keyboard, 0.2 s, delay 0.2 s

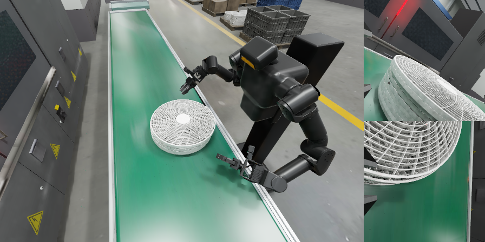R 3 781 1078, -68 68 -26, -35 0 94, 35. L 208 823 508, -87 2 50, 29 83 48, 61. Camera 973, 0 72 69, 100 0 0

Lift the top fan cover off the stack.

R> a3 f2 s4 e1 l1 x1 L> a2 f3 w9 k3 e3 j3 x1
